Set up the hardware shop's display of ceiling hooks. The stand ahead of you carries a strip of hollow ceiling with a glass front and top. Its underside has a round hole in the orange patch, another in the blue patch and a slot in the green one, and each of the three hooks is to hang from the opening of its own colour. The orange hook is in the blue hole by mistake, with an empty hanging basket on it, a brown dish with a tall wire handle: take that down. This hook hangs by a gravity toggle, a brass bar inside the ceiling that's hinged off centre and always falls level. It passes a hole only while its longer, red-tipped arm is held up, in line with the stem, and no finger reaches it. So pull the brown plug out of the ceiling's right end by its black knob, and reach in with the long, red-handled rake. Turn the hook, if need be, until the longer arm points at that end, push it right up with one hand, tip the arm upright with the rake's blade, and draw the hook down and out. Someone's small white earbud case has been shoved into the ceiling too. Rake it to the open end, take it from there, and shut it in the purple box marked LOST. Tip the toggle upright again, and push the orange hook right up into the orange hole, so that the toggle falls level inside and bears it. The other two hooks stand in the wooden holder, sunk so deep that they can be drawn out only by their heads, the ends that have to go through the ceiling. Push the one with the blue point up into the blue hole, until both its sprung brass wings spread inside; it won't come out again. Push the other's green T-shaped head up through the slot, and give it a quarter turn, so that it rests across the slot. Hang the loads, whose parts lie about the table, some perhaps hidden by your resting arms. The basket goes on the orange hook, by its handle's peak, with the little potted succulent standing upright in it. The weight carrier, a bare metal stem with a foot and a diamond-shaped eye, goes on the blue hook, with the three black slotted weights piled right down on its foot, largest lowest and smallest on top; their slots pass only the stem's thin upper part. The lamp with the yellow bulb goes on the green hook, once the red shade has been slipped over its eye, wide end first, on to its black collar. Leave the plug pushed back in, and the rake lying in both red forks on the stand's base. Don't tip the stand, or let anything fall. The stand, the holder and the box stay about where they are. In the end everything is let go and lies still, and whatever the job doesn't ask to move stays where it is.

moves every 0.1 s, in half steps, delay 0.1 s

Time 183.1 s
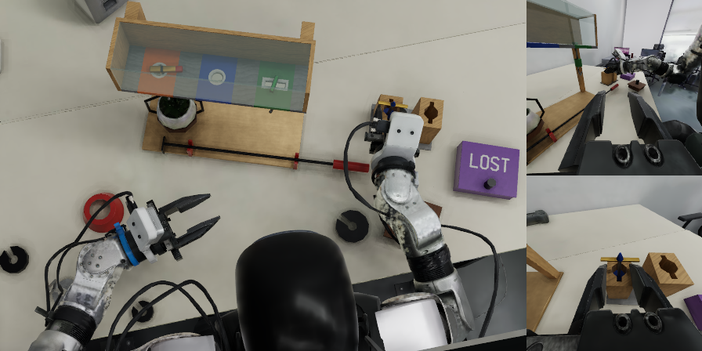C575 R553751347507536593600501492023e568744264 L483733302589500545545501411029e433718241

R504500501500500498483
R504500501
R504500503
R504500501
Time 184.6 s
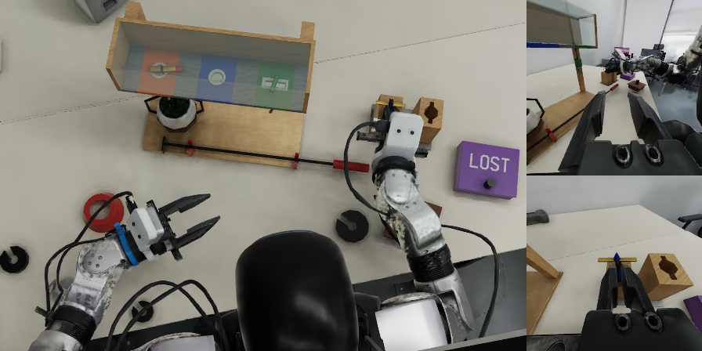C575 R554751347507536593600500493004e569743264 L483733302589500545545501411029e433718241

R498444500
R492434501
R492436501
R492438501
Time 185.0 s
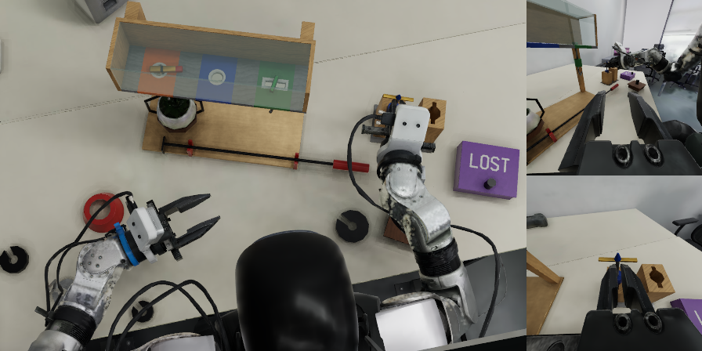C575 R555743347509536593600498491004e570742267 L483733302589500545545501411029e433718241

R492432499
R492428499
R490426496
R490430496502496502496
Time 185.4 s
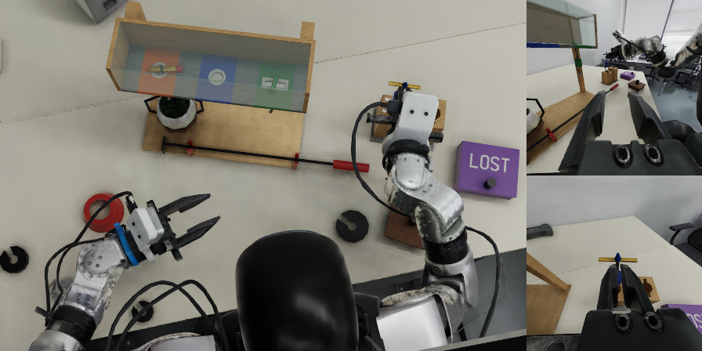C575 R555731347509535593600499491004e570739274 L483733302589500545545501411029e433718241

R490456496
R492480497
R492496499
R492494501
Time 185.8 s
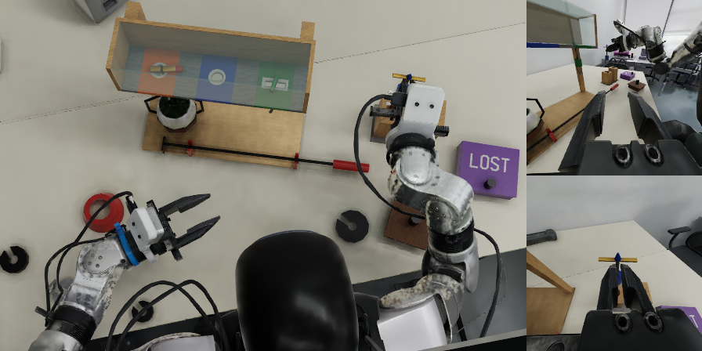C575 R555725347509535593600499491004e570737279 L483733302589500545545501411029e433718241

R492494501
R492494501
R492494501
R492494501
R492494501
R492494501
R492494501
R494494501
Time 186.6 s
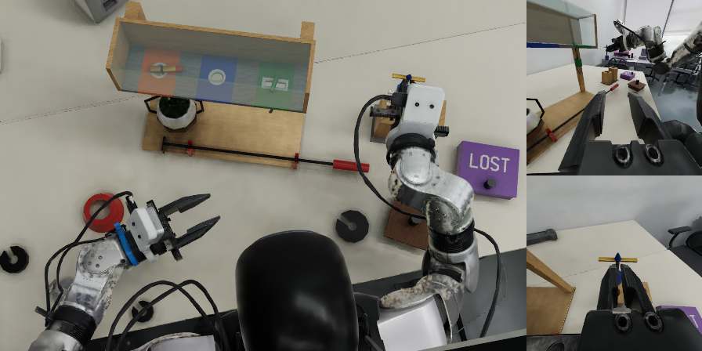C575 R555725347508535593600499491004e570737279 L483733302589500545545501411029e433719241

R494494501
R494494501
R467498489502490502496 L514508512502492498500
R441500476502482502496 L526514524503484494505
R418504467500474502496 L539520533505478495500
R415510462500470500496 L541522533503478496500
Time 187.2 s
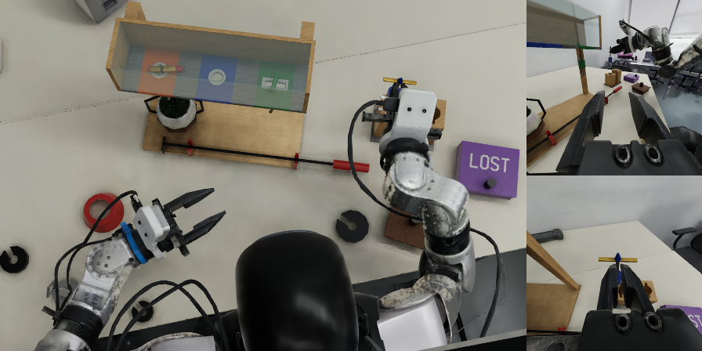C575 R550724345504535594600499496004e569738279 L486734305586497551551501414033e434722241

R419510463500472500496 L540520531503480496500
R419510463500472500496 L540520529503480496500
R415510462500470502496 L542522531505478497500
R419510463500472502496 L540522529505480497500
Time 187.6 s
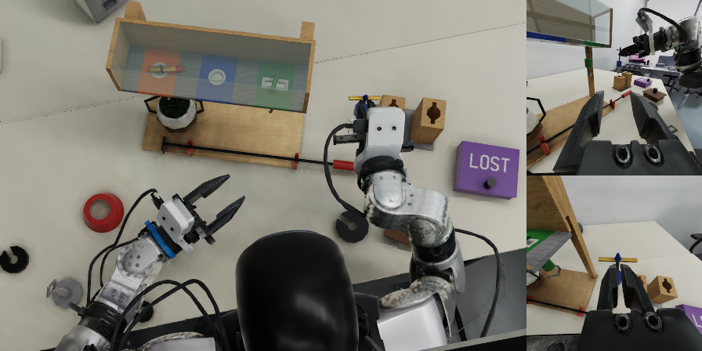C575 R537726339490534593599499511004e566740278 L492737311577492563563500422034e438731243

R419510461498472502496 L535520524504482499500
R419510461498472500496 L529518521502486498500
R419510461500472500496 L528514517502488500500
R419508461500472500496 L519508509502494500500
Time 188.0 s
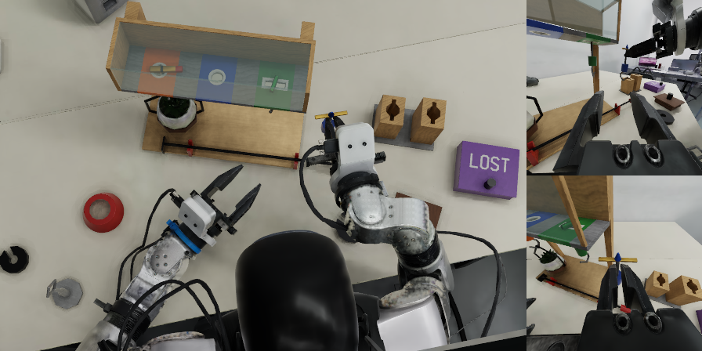C575 R524728333476535590597500526004e562742278 L497740316569489571572500430034e444738245

R430506467502476500496 L512504500
R438506472500478500496 L509500497
R449504476500482500496 L509498497
R460502482500486500496 L509496497
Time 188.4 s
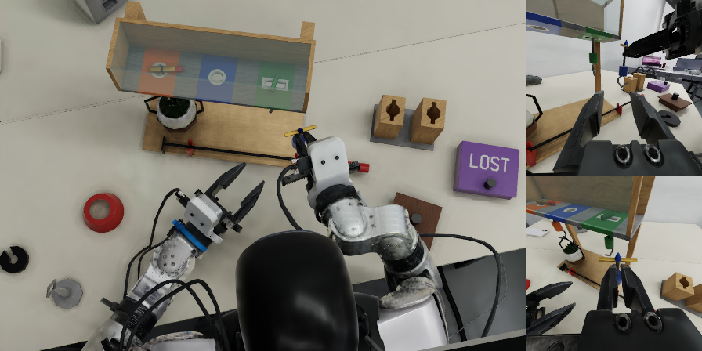C575 R514729328465535587593500538004e557743278 L498741317568490573574501432034e445739245

R468502485500490500496 L509496497
R472500487502490502496 L509494497
R472500487502490502496 L509494497
R474500488502492502496 L509496497
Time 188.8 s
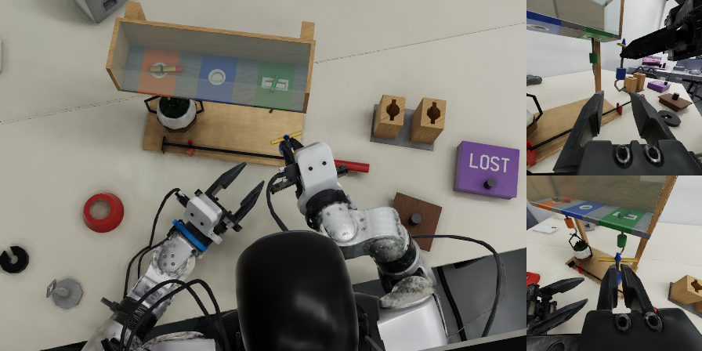C575 R510730326460535585590499543004e555744278 L498741317567490573574501432034e445739245

R474500486500492502496 L509496497
R476500486500492502496e499498506 L509496497
R476500486500492502496e501496506 L509494495
R479498491500492502496 L511494496
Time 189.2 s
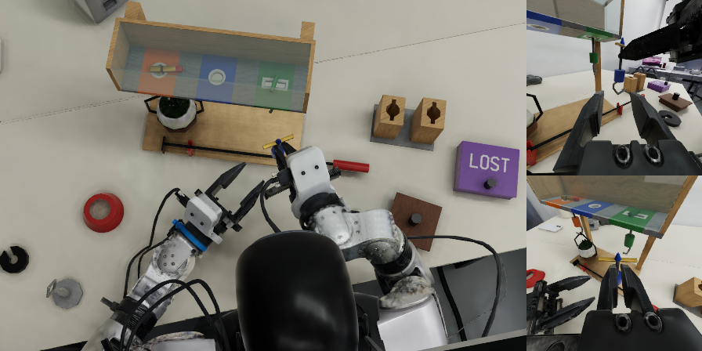C575 R507730324458535584589498546004e555744278 L498741317567490573574501432034e445739246

R485498494499494504496 L509496497
R490498496 L507496497
R490498496 L507496497
R492500497 L507496497
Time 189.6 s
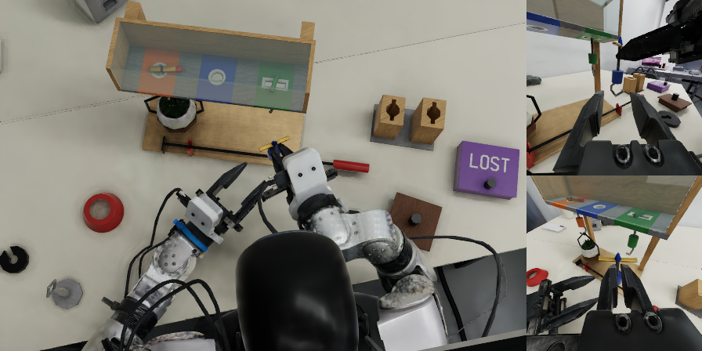C575 R506730324456535583588499547004e555743279 L498741317568489573573501432034e445739246

R492500497 L507496497
R492500497 L507496497
R493500495 L507496497
R493500495 L507498497
R493500495 L504498499
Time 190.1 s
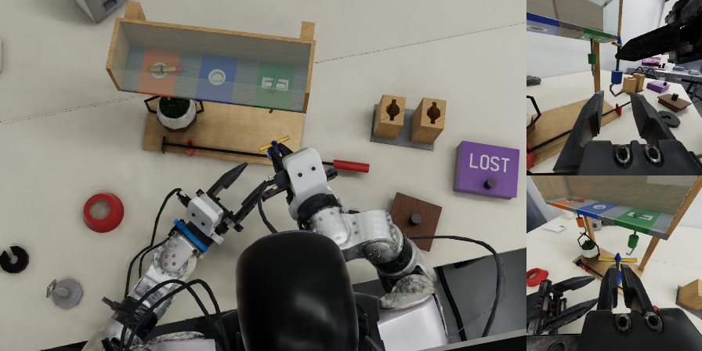C575 R505730324456534583588499547004e555743279 L498741317568489573573501432034e445739246

R493500495
R493500495
R494500497
R494500497
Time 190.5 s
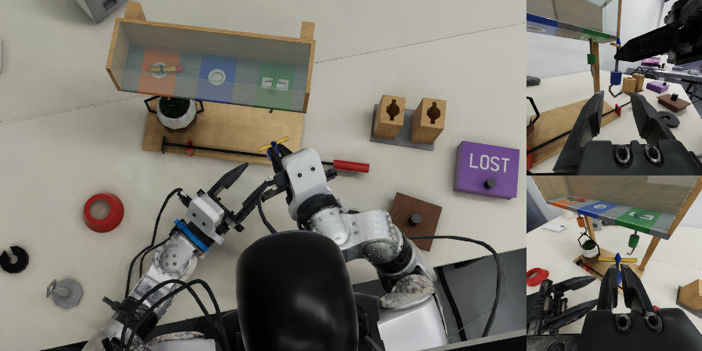C575 R505730323456534583588499548004e555743279 L499741317568489572573501432034e445739246

R494500497
R494500497
R496500497
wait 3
L511496510
L521494522
L517498519
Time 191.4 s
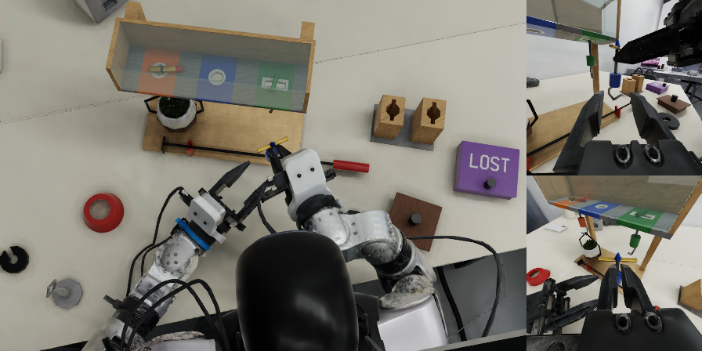C575 R505730323455535582588500548004e555744278 L500739317568488572573501431034e446740247

L515506519497500504500
L513506518
L517502521499502504500
L510504514
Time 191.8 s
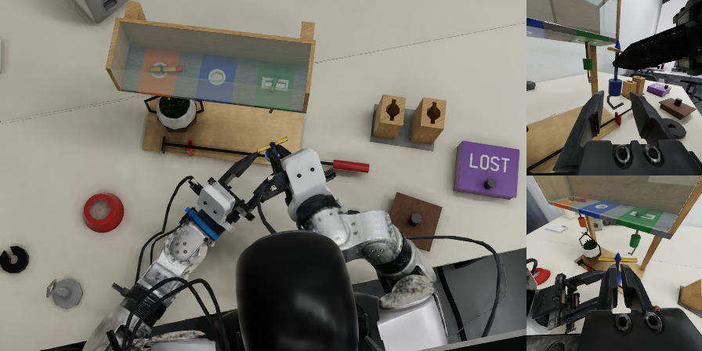C575 R505730323455535582588500548004e555744278 L503739321569488572572502431034e448741251

L508504511
L508504511
L510500512
L510502514
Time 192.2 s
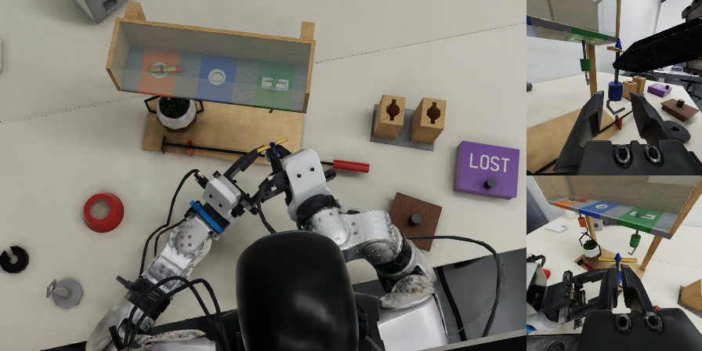C575 R505730323455535582588500548004e555744278 L505739323570489571572503430034e449741253

L510502514
L506502511
L501502506
hold
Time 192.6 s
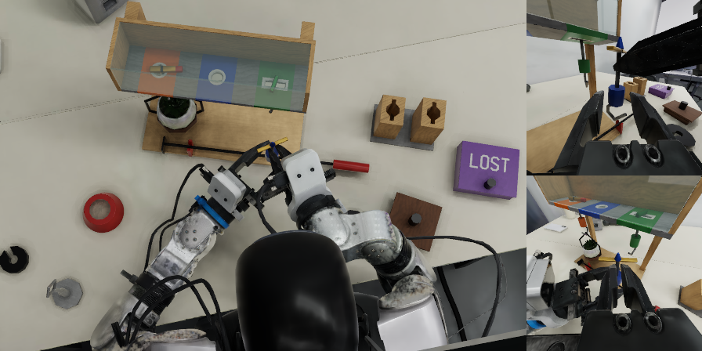C575 R505730323455535582588500548004e555744278 L507738325570489571572503430034e450742255

hold
hold
L500502502502500500466
L500502502502500502466
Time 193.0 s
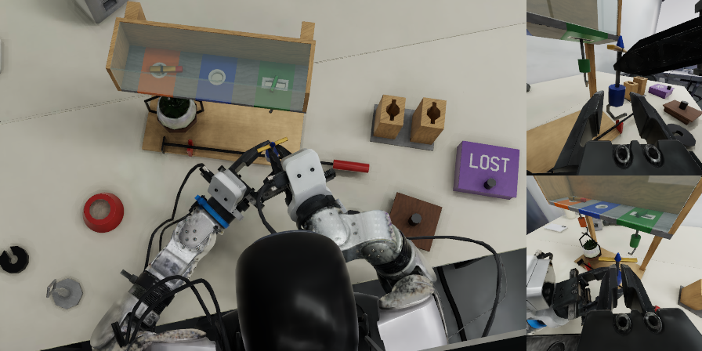C575 R505730323455535582588500548004e555744278 L507739325569489571572503431027e450742255

L502500498502502500480
L502500498500502502481
L502500498500502502481
hold
hold
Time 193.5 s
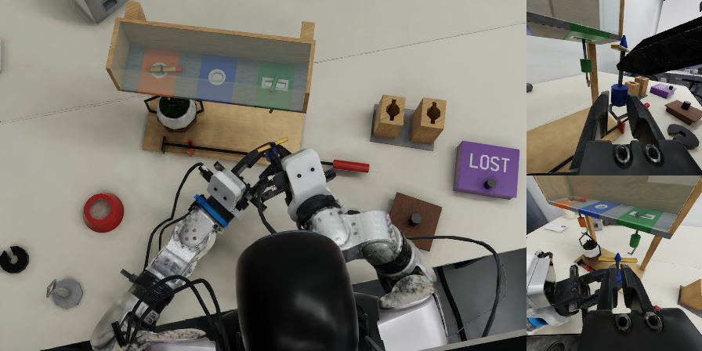C575 R505730323455534582588500548004e555744278 L506739325569489572572503431020e450742255

hold
hold
hold
R498500500500500500532
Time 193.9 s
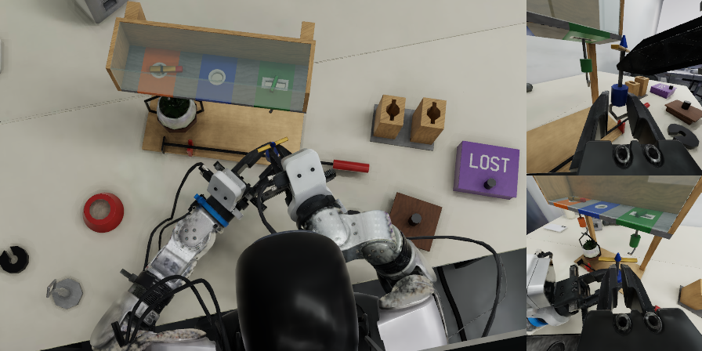C575 R505730323455534582588500548004e555744278 L506739325569489572572503431020e450742255

R498500500500500500532
R500500500500500500523
R502500500500500498505 L496496501
R519496483499502496500 L496496501
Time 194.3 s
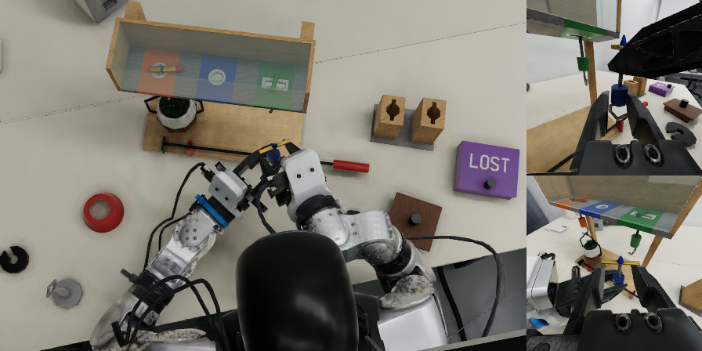C575 R505730323455534582588500548034e555744278 L507739325570490571571503430020e450742255

R536492465499502494500 L498496502
R547512483497502483500 L485498516500496498490
R553536512492502474500 L473500530500494498490
R552546531490504472500 L465500539500492498490
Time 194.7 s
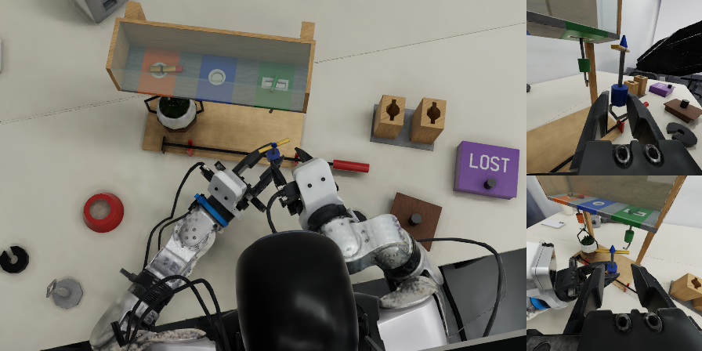C575 R510730320458537583588495547034e559743278 L506739326570490571572504430020e450742256

R553552535488504476500 L458502548499492496490
R555554535488504476500 L451500555499490496490
R562556540488508474500 L446502560499490496490
R564552529487506480500 L441502563498488498490
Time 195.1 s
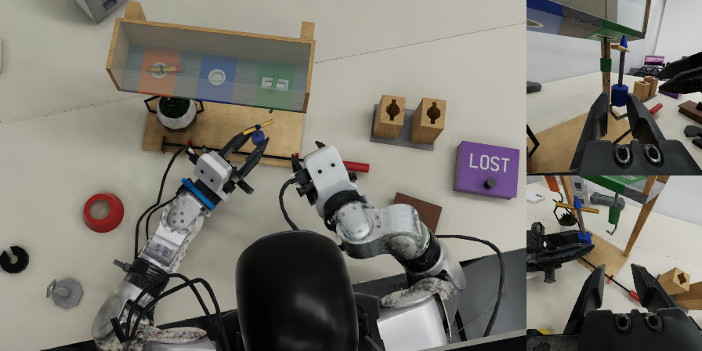C575 R518739325465549580587484548034e566740276 L500739334567490573574504433020e450741260

R568550517484506485500e553476474 L439502567497488495490
R560538508487504490500e549476473 L444502560497488495490
R561530498486504496500 L449502553499490496490
R565530486484504499500 L452502549498490498490
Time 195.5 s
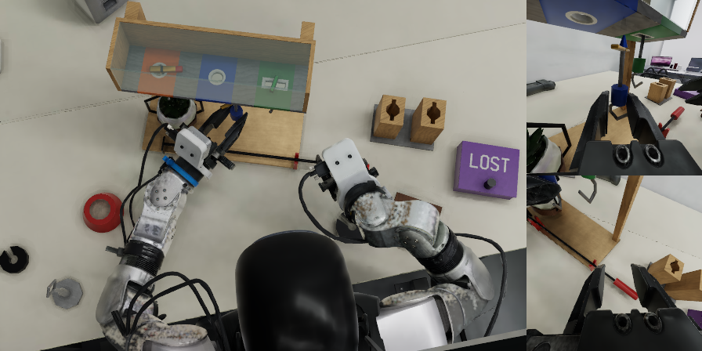C575 R528748327470559575585481549034e574736272 L492740344564490577577502436020e452740265

R556520491488506498500 L464500537498492498490
R551508484490506500500 L477500519498494498490
R557504471488506502500 L489498506
R570508455484504501500 L493494505
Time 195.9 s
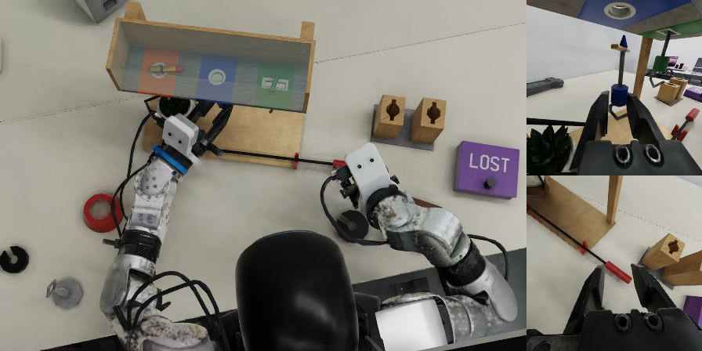C575 R538752323472567569586485549034e580733265 L487741349561491579579501439020e453739269

R564498452485504506500 L495494505
R562492453487504506500 L495494505
R560488453487506504500 L495494505
R560488453487504504500 L495494505
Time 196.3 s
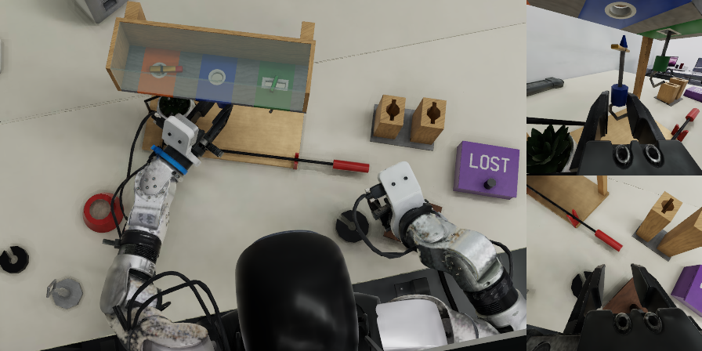C575 R549755313472574561587494548034e586726252 L487741349561491579579501439020e453739269

R558490457488504502500e510450437 L495492505
R554492464492504501500e507454446 L495492503
R546490477496504499500 L495492503
R534492489 L495492503
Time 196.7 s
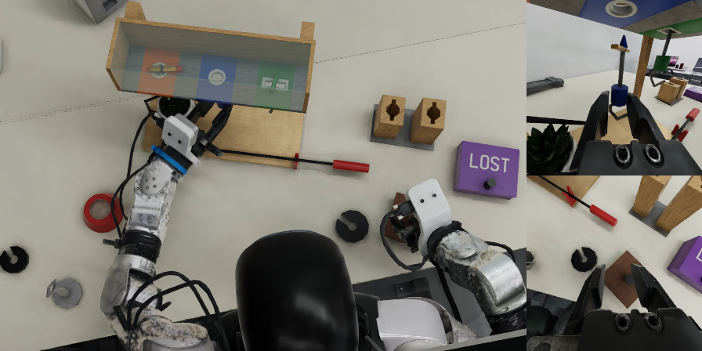C575 R557755304470579554588501547034e588719241 L487741349561491579579501439020e453739269

R530494491498504498500 L495492503
R530498489496504497500 L495492503
R530498487494504497500 L495492505
R530498489496506497500 L493494505
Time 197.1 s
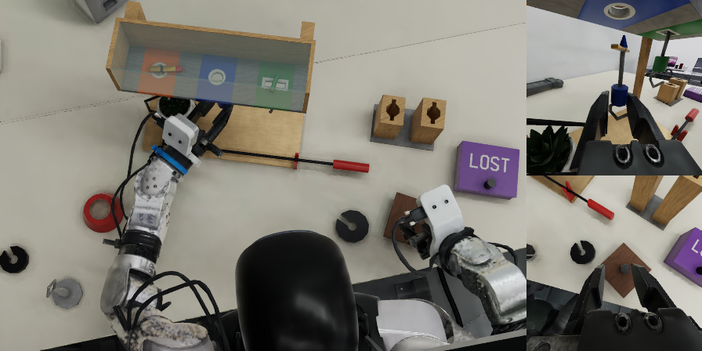C575 R560754301469580552588503547034e587716237 L487741348561491578579501439020e453739269

R528500490496506497500 L493494505
R526500490496504497500e502474486 L493494505
R526500490497504495500e502472488 L493494505
R523498494497504495500 L493494505
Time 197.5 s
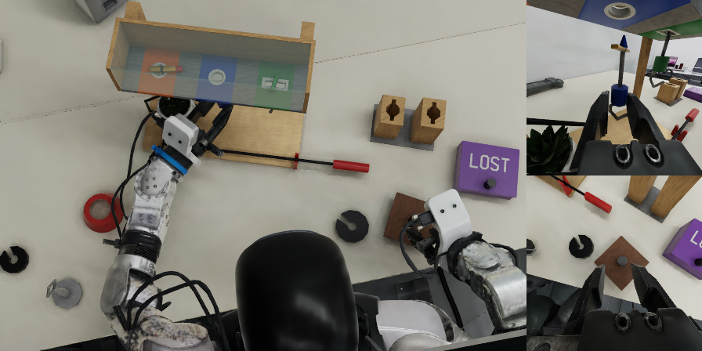C575 R562754299469581550588505547034e587714235 L487741348561491579579501439020e453739269

R520496501 L493494505
R516500501 L493494505
R514500498 L495494503
R512500498 L498496502
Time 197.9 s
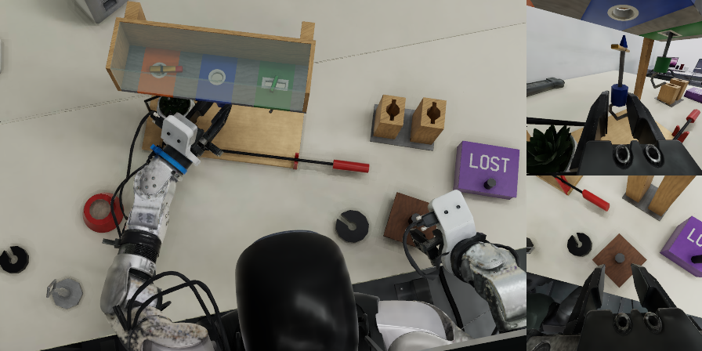C575 R563754299470581550589504546034e587712234 L487740349561490579579501439020e453739269

R512500498
R512500500
R512500500
R512502500
R512500500
R512500500
R512502500
R512500500
R512502500
R512500500
R512500500
R512500500
R512500500
R512500500
R510500500
R506502499
hold
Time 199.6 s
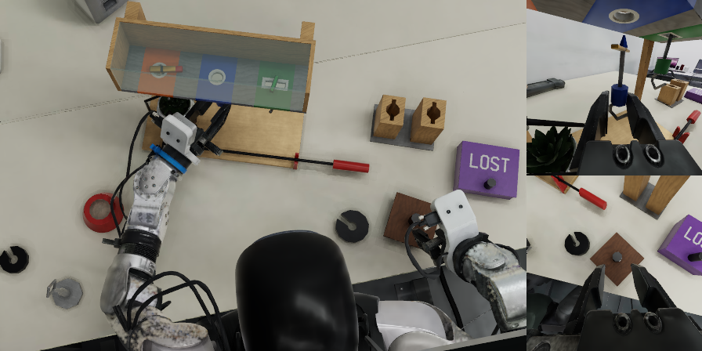C575 R565754299471582550589504545034e587712234 L486740349560490579579501439020e453738269

hold
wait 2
R496518510 L498490500500496500490
R489536520 L496478499498492500490
R487548528 L498474498498494500490
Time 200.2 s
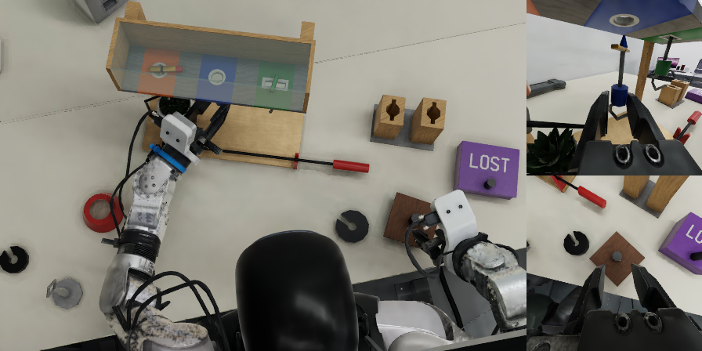C575 R564755299471582550589504545034e588713235 L486739349559490580580502440020e453738269

R486550524 L502480498
R492536513 L502490498
R495518505 L500488500
R500506502 L500482500
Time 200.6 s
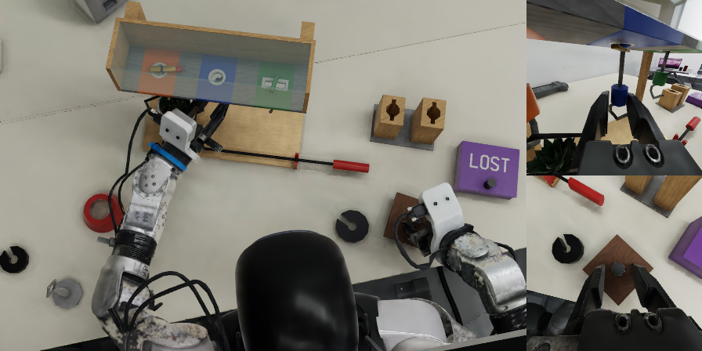C575 R562762303471582549589505545034e588717240 L486735349558490581581501442020e450737268

L500480500
L500472500
L500478500
L500478500
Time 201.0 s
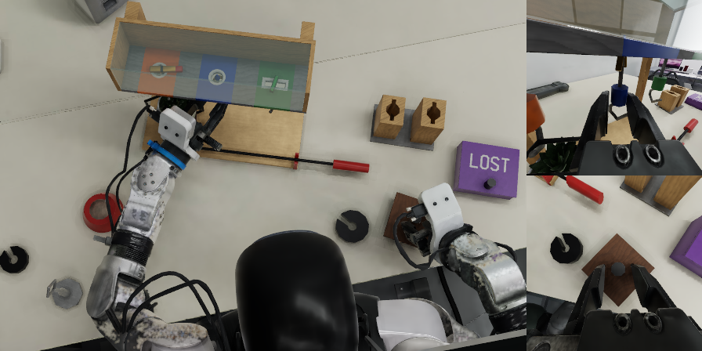C575 R563763303471582549589504544034e588717240 L486732349558491581581501442020e449736268

L500482500
L500482500
Re504488499 L500482500
Re504488499 L500482500
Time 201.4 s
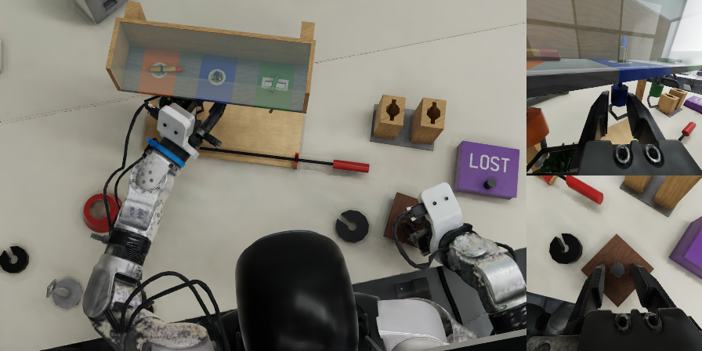C575 R563763304472582549589504545034e588717240 L486729349558491581581501442020e448735268

L498480500
R494498499 L498486500
R496500497 L498494502
hold
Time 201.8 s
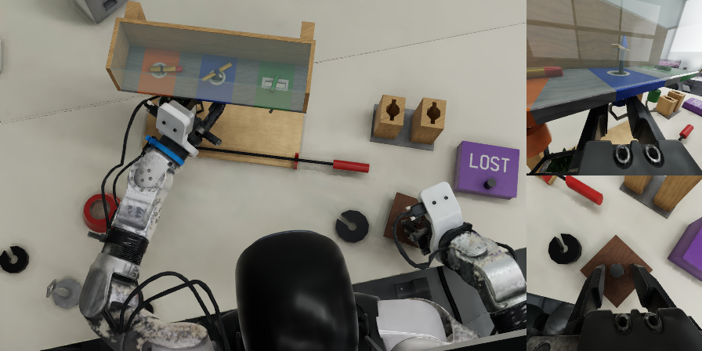C575 R563763304472582550589503545034e589716240 L486727349558490581581501441020e447734268

hold
hold
hold
R498498500500502502465 L498508502
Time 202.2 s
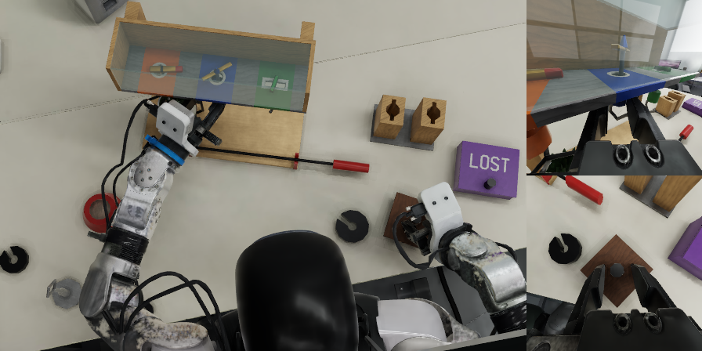C575 R563763304472582550589503545034e589716240 L486726349558490581581501442020e447734268

R498498500502502502465 L498516502
R498498500500502502478 L500520500
R500500500500500500484 L500522498
R500500498500498500484 L503522496
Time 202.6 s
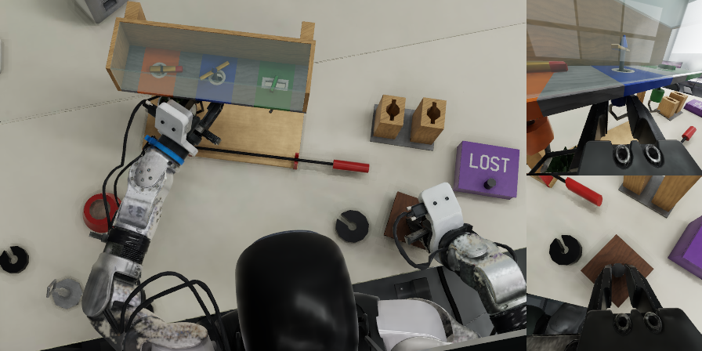C575 R563763304472582551590504544016e588716240 L486728349557490581582500443020e448735268

R500500498500498500484 L503522496
L503524496
L503522496
L503516496
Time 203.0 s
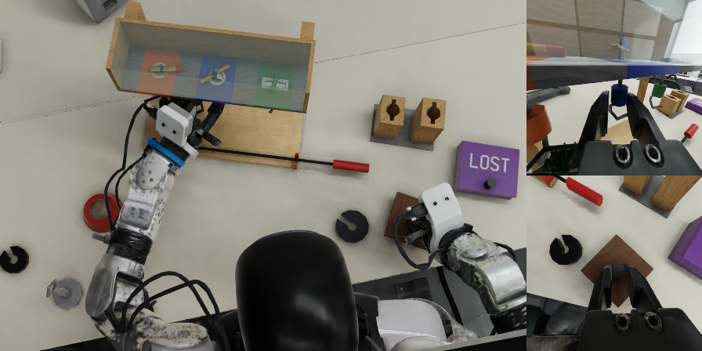C575 R563763304472581551590504544016e588716240 L485730349557489582582500443020e449736268

L503512496
L505510497
L505510497
L505508497
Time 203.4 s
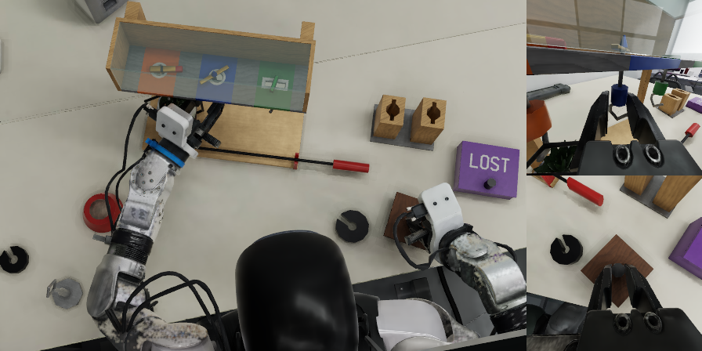C575 R562763304471581550589504545016e588716240 L485731350557489582582500443020e449736268

L505508497
L505508497
L505508497
L505506495
L505506495
L505506495
L505506497
L505506497
L505506497
R500474500 L505506497499502504515
R500446500 L505508497499502504515
